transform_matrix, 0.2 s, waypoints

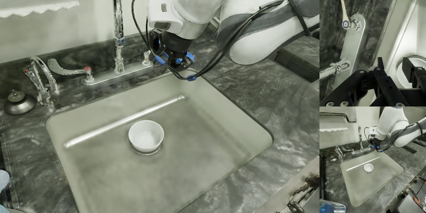R 671 218 98, 41 -2 -91, -87 -30 -39, 35. Camera 263 551 455, 54 -46 -71, -57 -81 9
matrix: 0.259 -0.872 0.415 0.671 -0.955 -0.295 -0.025 0.218 0.144 -0.390 -0.909 0.098; gripper: 0.035

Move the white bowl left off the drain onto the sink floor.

matrix: 0.214 -0.902 0.375 0.624 -0.966 -0.253 -0.058 0.222 0.147 -0.349 -0.925 0.075; gripper: 0.034
